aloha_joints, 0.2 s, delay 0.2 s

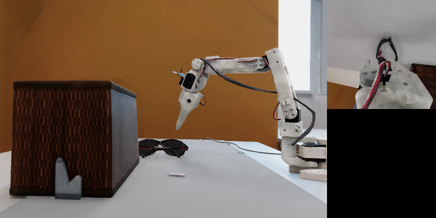R joints 29 16 -17 66 -59, 254 -147 87, 37 -22 -90, 5 97 -22, 38. Camera 233 565 112, 9 -100 1, -100 -8 2
[0.500, 0.280, -0.304, 1.144, -1.034, 0.33]

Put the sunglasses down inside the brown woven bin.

[0.565, 0.512, -0.581, 1.245, -1.203, 0.33]
